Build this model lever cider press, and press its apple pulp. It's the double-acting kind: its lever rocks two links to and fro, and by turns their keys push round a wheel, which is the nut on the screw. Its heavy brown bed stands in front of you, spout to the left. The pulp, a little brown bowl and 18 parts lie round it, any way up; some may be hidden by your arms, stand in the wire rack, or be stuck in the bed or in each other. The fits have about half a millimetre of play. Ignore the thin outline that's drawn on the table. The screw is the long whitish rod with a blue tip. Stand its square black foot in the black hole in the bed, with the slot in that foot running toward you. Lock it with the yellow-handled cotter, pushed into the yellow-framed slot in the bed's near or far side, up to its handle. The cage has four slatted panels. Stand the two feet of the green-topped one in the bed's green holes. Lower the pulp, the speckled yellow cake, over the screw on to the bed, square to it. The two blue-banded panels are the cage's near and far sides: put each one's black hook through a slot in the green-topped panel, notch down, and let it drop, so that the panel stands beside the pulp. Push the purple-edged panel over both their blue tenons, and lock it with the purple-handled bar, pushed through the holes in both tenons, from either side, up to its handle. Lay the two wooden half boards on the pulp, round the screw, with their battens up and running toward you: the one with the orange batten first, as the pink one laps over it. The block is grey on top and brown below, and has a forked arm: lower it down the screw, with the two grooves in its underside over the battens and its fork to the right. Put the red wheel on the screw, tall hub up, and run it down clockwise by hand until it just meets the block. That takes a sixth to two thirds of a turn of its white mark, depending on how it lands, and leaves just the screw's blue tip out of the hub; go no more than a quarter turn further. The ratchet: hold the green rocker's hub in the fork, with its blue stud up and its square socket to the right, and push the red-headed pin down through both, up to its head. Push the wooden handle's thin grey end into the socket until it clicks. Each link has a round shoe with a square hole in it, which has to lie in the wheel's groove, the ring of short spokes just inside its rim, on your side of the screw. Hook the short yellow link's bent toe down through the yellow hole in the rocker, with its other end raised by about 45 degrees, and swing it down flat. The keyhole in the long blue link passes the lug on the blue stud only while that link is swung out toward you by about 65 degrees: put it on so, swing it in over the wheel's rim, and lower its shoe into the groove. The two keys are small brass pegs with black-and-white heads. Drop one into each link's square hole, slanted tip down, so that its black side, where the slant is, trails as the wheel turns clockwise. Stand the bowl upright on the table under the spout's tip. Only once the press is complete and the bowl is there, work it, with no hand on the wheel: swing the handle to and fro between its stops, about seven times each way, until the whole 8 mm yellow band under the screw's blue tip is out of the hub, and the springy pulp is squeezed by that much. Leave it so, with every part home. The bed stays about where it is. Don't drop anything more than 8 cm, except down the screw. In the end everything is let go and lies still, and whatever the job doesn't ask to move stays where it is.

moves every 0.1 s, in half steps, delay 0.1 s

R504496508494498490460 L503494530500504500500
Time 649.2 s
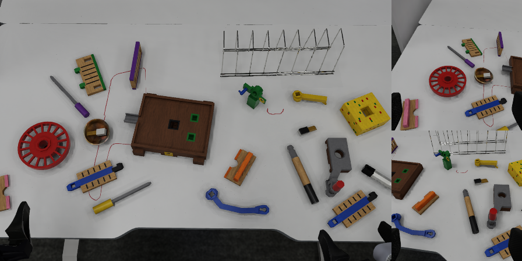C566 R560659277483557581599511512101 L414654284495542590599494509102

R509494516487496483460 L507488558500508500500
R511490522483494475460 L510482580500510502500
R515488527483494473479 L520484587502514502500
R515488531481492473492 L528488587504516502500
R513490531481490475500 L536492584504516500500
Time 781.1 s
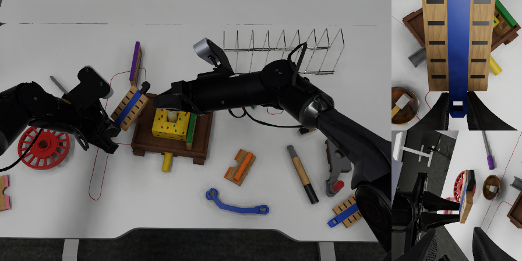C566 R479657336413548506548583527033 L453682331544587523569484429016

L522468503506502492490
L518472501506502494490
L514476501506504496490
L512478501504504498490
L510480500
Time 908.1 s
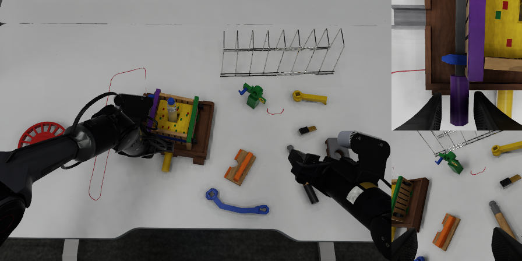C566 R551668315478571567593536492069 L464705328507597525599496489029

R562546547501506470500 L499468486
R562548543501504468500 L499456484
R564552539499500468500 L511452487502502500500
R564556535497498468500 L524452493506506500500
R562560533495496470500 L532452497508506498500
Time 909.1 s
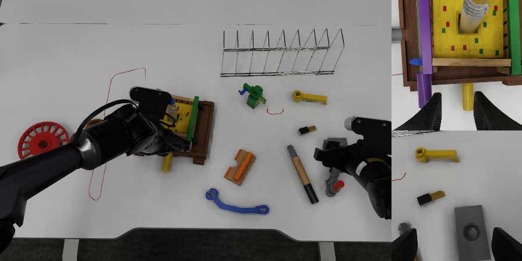C566 R575689327506579561599502489069 L475693327509594533598497481029

R522562497490484492500 L576494501516512495500
R526576493486482493500 L592496496518516493500
R514556491490486498500 L570494497514512495500
R502530494494490500500 L568500491512512495500
R494514496498494502500 L571506483512514495500
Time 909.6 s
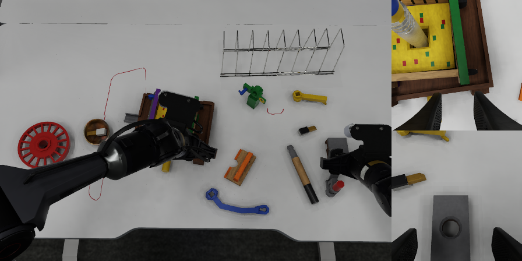C566 R581700327506582557600495498069 L489693327514591540596497473029

R494510496 L585510476512516493500
R494510496 L565504483510512494500
R494510496 L563508477508512494500
R496508496 L567514469508514496500
R498506496 L574520463508516496500
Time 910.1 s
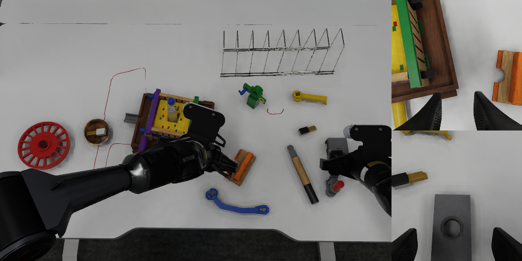C566 R580701327504582557600496499069 L501697322519588543594497465029

R498502498 L561514471508514496500
L551510474506512496500
L543510476506510496500
L541510476504510496500
L537508478504510496500
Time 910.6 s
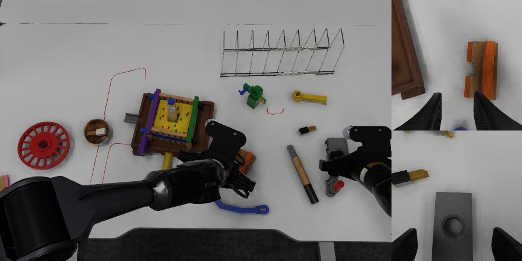C566 R580701327504583556600496499069 L509701317522587543591498458029

L533506480504508496500
L529502485504506496500
L527502487502506496500
L525500487502506496500
L525500487502506496500
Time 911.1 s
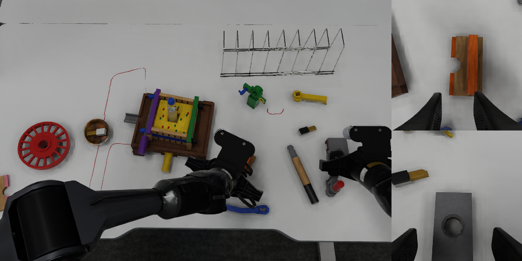C566 R580701327504583556600496499069 L513703314524587543589498455029

L525502485504506496500
L522500489504506498500
L516496493
L512494495
L512494497
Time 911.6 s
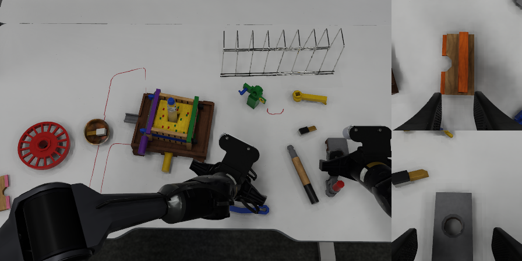C566 R580701327504583556600496499069 L515704313525587544588498453029

L512494497
L510494498
L508496498
L506498498
L504498500
hold
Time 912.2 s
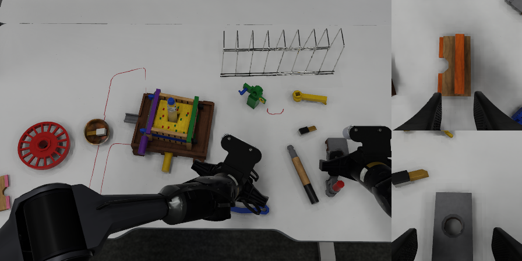C566 R580701327504583556600496499069 L516704312526586544588498452029

hold
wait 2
L502510506500498498509
L505522512498498500509
L507532518
L507532522
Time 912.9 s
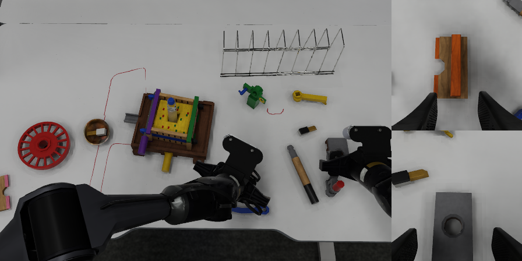C566 R580701327504583556600496499069 L518706312527586544588497452038

L505530522
L501518518
L499514516
L499512514
L501514516
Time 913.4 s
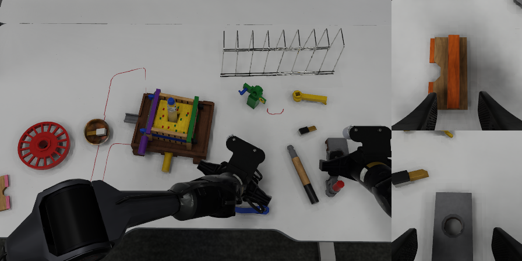C566 R580701327504583556600496499069 L519711314526586543587497452038

L501516516
L499516516
L499514516
L497508512
L496504510
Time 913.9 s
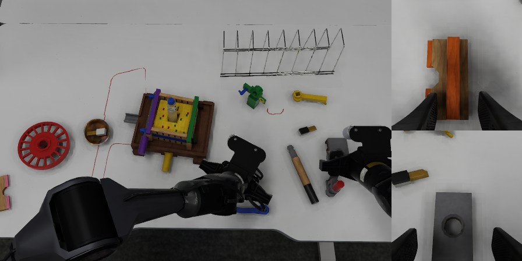C566 R580701327504583556600496499069 L520714316526586543587497452038

L494502508
L494500508
L494500508
L494502508
L494500506
L496500504
hold
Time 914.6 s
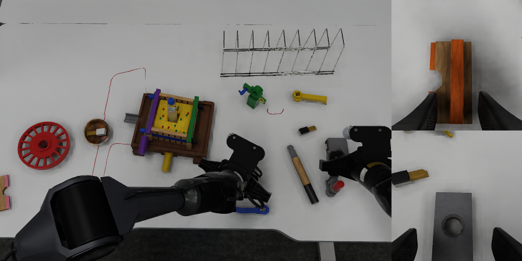C566 R580701327504583556600496499069 L520714317526586543588497452038

hold
hold
hold
L500500498502500500463
L500500498502500500463
L500500498500500500478
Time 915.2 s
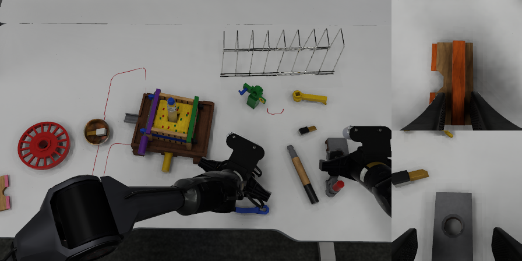C566 R580701327504583556600496499069 L520714318526586544588497453017

L498502498500500500489
L498502498500500500490
L498502498500500500489
hold
hold
L498480498
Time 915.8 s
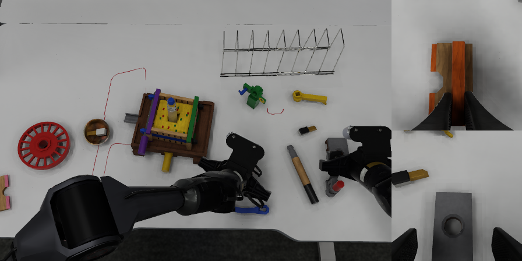C566 R580701327504583556600496499069 L520714318526586544588497453012

L498458498
L489436515500496496490
L481420531502490490490
L466410556503482484490
L449410574505476480490
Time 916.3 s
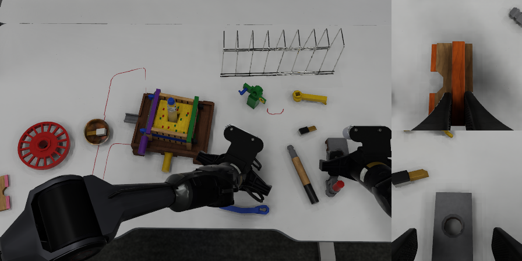C566 R580701327504583556600496499069 L518703321529584546589493456012

L439426573505474482490
L439444563503476484490
L444454553501480486490
L442466545501480488490
L442474537500482490490
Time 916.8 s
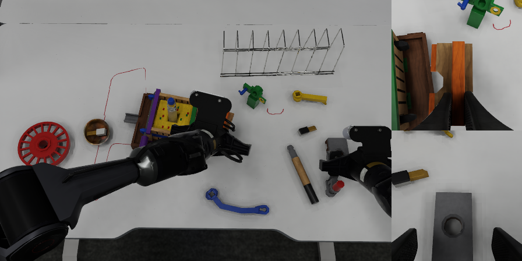C566 R580701327504583556600496499069 L506692335529580553595485471012

L445482531500482490490
L453486526500486492490
L475488517500490492490
L481490513500494494490
L480494509500494496490
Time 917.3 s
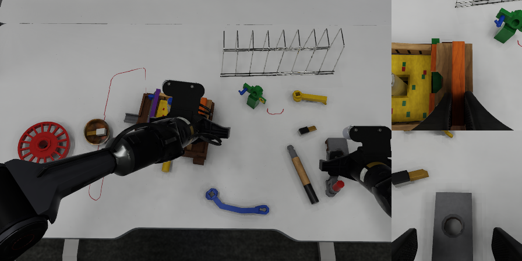C566 R580701327504583556600496499069 L497691339526579555596482480012

L480494507500494496490
L480496507500494496490
L484494509500494496490
L486494509500494496490
L486492509
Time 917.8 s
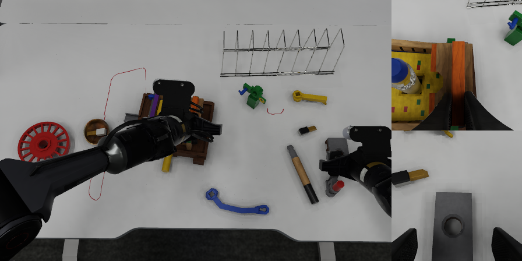C566 R580701327504583556600496499069 L493691340525580555597481484012

L486492507500496496490
L490492504
L498492502
L502492502
L504492502
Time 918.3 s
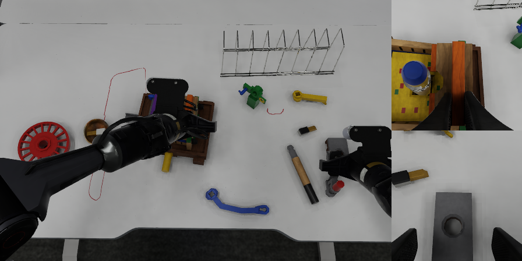C566 R580701327504583556600496499069 L490691341524580555597481486012

L504492502
L502492502
L502492502
L502494502
L502496500
hold
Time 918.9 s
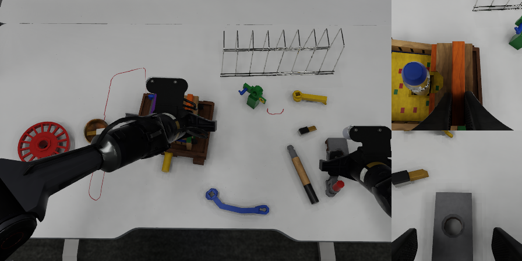C566 R580701327504583556600496499069 L491691341525580555597479486012

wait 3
L500502502504500502490
L498506502508500504490
L496510502506500502490
L498516498
L500516496
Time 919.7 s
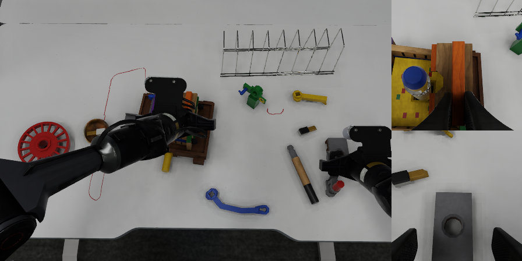C566 R580701327504583556600496499069 L490691342525578558597480486012

L500514496
L500512496
L498514494
L498514494
L500512496
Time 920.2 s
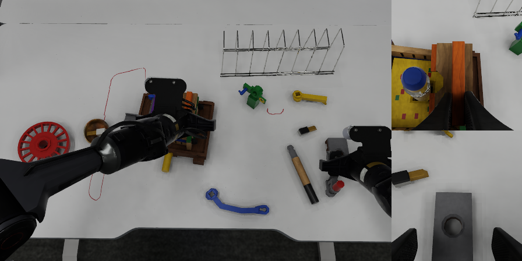C566 R580701327504583556600496499069 L490691342525577559597479486012

L500508496
L500504498
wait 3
L498502500
L494504500
L494506500500498502490
